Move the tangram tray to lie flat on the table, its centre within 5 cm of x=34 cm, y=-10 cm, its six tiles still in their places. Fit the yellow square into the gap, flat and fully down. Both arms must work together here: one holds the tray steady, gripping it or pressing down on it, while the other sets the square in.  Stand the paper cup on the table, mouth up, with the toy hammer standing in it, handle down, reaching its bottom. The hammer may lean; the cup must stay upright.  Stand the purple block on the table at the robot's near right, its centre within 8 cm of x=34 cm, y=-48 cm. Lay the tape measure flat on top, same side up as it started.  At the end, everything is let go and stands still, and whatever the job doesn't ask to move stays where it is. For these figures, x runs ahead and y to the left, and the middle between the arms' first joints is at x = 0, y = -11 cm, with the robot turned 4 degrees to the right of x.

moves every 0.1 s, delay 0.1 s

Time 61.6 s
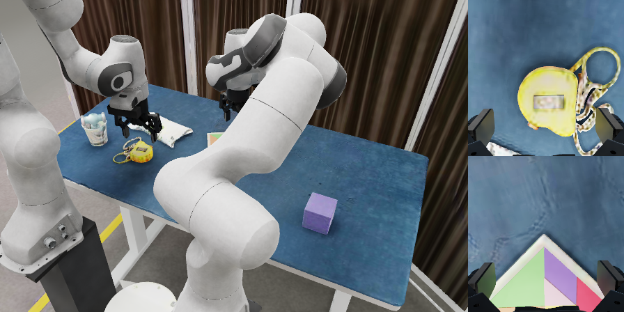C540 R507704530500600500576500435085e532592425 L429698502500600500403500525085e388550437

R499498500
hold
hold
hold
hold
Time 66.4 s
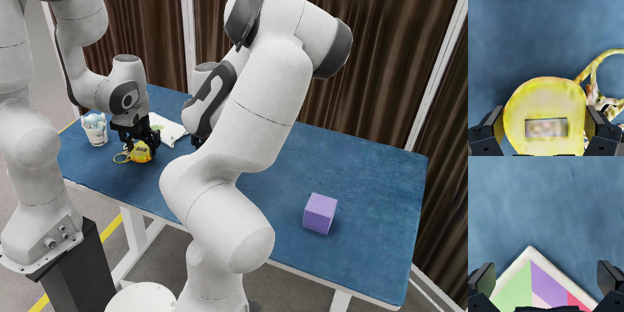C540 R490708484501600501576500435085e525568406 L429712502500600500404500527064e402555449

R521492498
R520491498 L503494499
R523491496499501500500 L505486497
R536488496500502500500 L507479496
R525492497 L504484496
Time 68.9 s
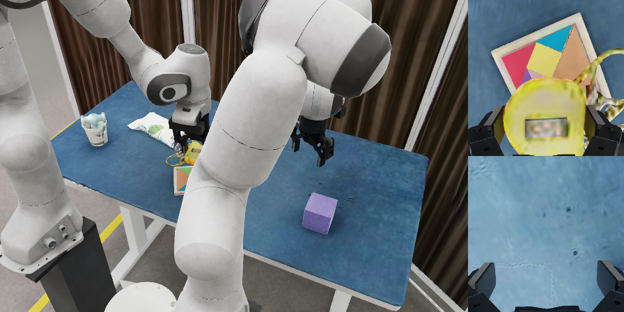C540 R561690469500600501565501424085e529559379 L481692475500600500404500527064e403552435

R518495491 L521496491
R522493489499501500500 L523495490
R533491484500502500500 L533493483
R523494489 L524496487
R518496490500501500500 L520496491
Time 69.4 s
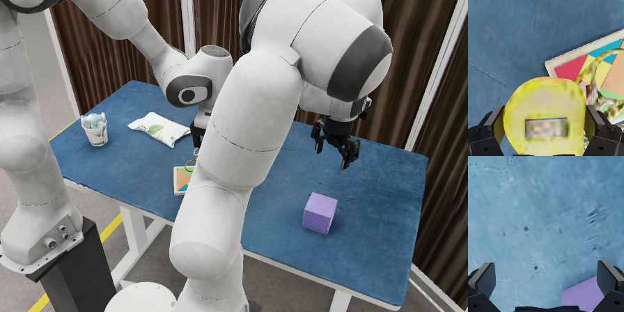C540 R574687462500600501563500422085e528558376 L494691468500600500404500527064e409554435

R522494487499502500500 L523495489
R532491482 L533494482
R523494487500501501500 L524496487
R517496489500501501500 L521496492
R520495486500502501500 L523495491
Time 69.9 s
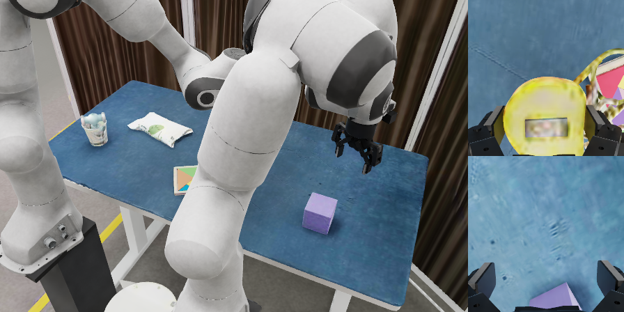C540 R585684456500600500561500421085e529558373 L505689462500600500404500527064e416556436

R530492479 L533494483
R522494485e498499498 L524497487
R516496488500501500500e498499500 L521497491
R519494485500502500500 L524495491
R528492477 L533494484
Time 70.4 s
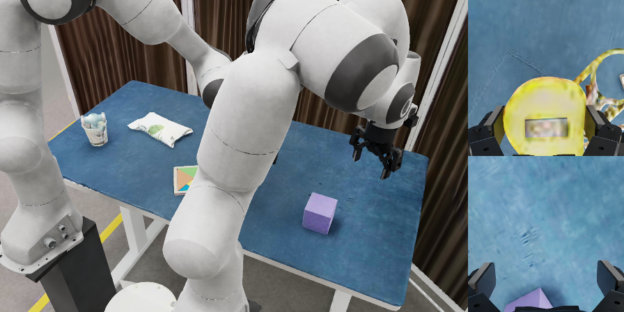C540 R597681447501600500558499419085e530558371 L519687455500600500404501527064e422559436

R521495483500501501500 L524496488
R516496487500502501500 L521497491
R518495484 L524496490
R527493475500502500500 L533495483
R519495482 L524497488
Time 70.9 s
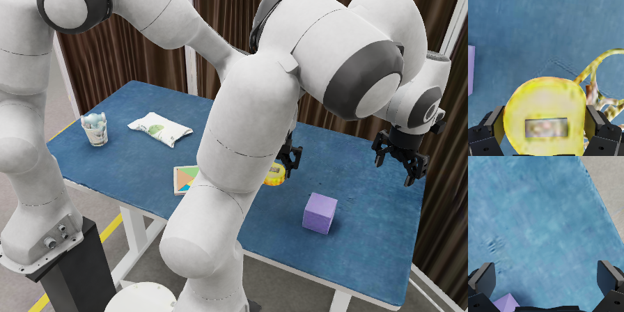C540 R610678435501600500555499417085e531558368 L533686446500600499404500527064e430564436

R514496486501501501500 L522497492
R517495483500501500500 L525496491
R525494473500502500500 L534495483
R518496481 L524497487
R515497485500501501500 L522498491
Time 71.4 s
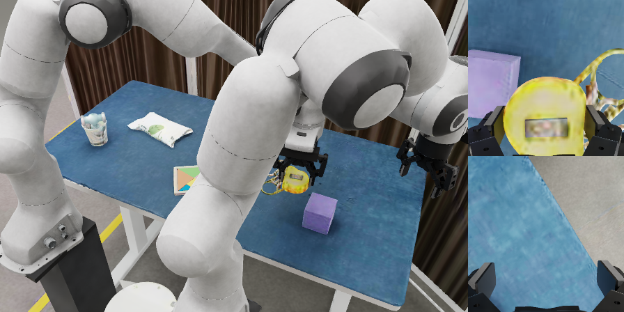C540 R619676425500600500553500415085e532559364 L547685439500600499404500527064e439571435

R516496484 L522497493
R519496479500501500500e502501498 L526497488
R515498483e503501499 L521498489
R507499493501501500500 L513498495
R507497494 L510499498
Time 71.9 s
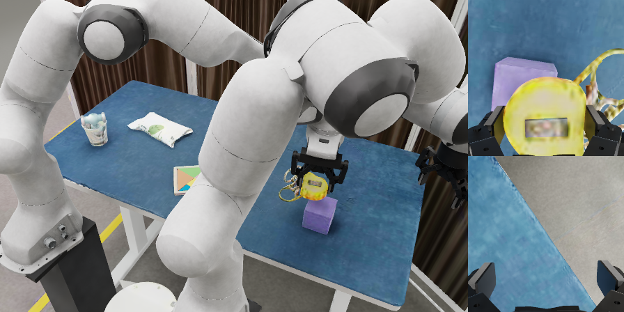C540 R626675417500600500551500414085e534560362 L557685435500600499404500527064e445578434

R507498493 L510500497
R507498492 L510500496
R505499495 L508499497
R505500496500501501500 L506499498
R505500495 L506499498
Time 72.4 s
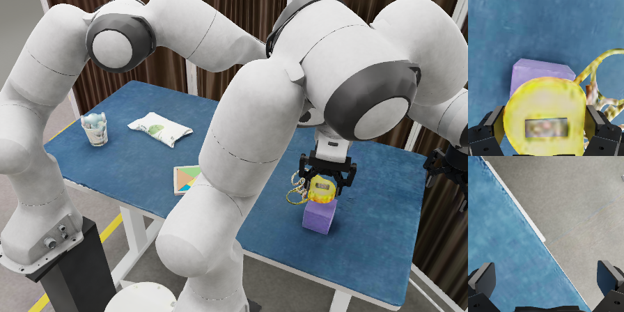C540 R629674414500600500550500414085e534560362 L561685433500600499404500527064e448581434

R506500495 L507500498
R505499496 L506499498
R502499498 L504498500
L501498501
L500498502
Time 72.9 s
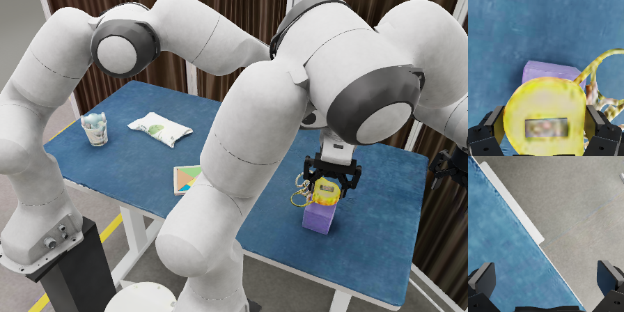C540 R631674412500600500550500413085e535561361 L563686431500600499404500527064e450583433

L500498501
L500498501
L500498501
L500498501
L500498501
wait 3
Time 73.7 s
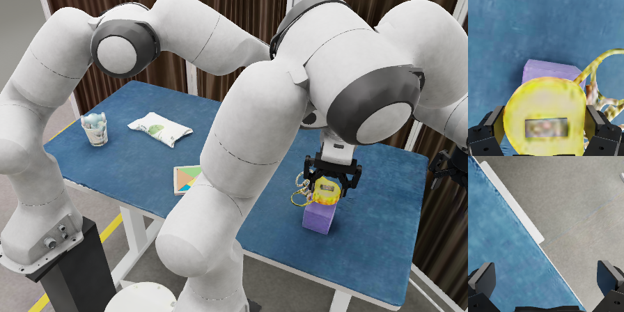C540 R631674412500600500550500413085e535561361 L563685432500600500404500527064e450583433

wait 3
L500508500
L500515500
L501517500
L501514500
L501509501
L501508500
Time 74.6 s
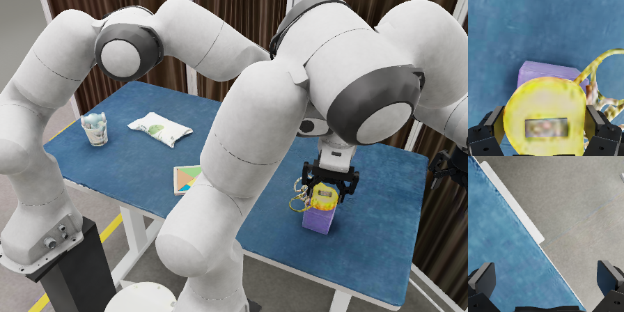C540 R631674412500600500550501413085e535561361 L562691432499600500404499527064e451585433

L502507500
L502507500
L502507500
L501508500
L501508500
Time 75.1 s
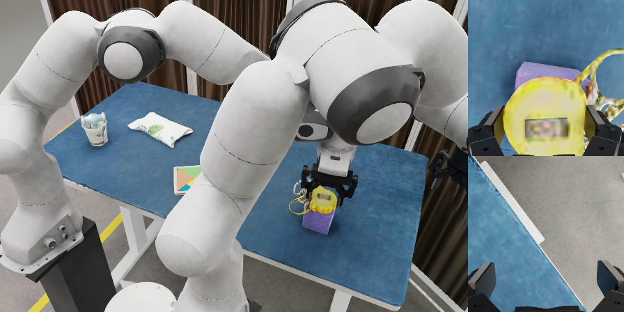C540 R631674412500600500550501413085e535561361 L562695432499600500404499527064e452586433

L501504500
L501503500
L501502500
L501502500
L501502500
L501502500
L501502500
L501502500
L501501500500500500521
L501501500500500500521
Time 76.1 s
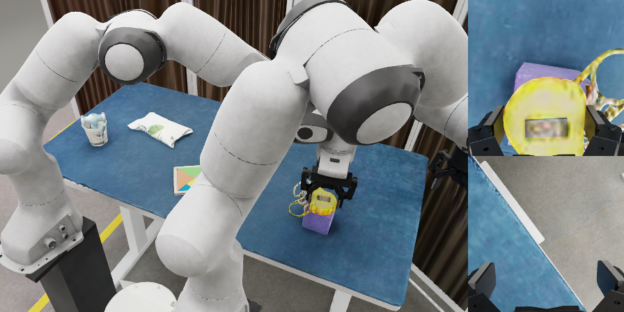C540 R631674412500600500550501413085e535561361 L563695432500600500404500527064e452587433

L501500500500500500521
L501498500500500500514
L501484500500500500506
L499473500
L495456502
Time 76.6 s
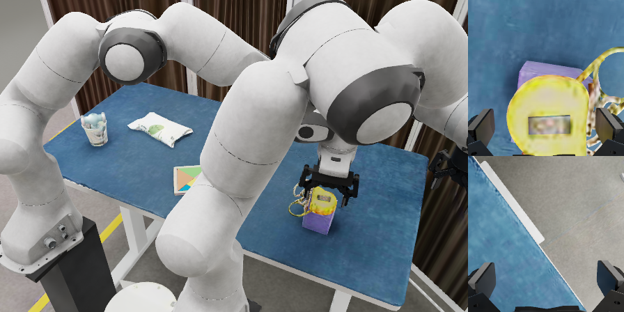C540 R631674412500600500550501413085e535561361 L563691432500600501404500527085e450584434

L491449505
L480454515
L471461523
L464468528
L464468528
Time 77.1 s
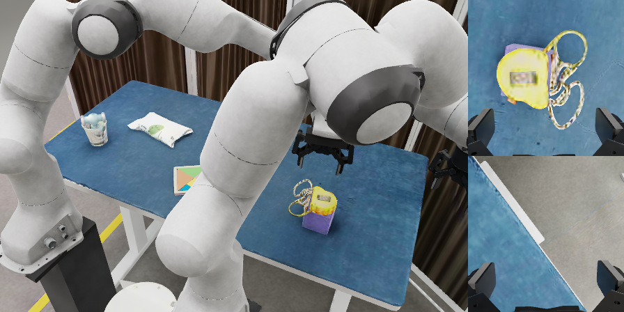C540 R631674412500600500550501413085e535561361 L553669442500600501404499527085e439572435

L465469527
L465469527
L465469527
L465469526
L471476520
